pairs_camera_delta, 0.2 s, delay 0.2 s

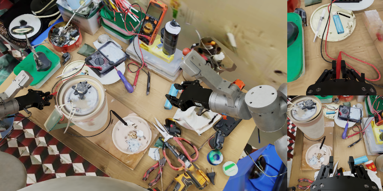R 87 -9 704, -61 -15 78, 60 -73 34, 34. L -367 1 981, 55 -23 81, 70 65 -29, 10. Camera 937, 0 -42 -91

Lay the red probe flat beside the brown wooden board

R: position x=+0 y=+0 z=+0 rotation rx=+0.1 ry=+0.0 rz=+0.0 grip=+1 | L: position x=-8 y=+18 z=+8 rotation rx=-0.6 ry=-1.4 rz=-2.5 grip=-10
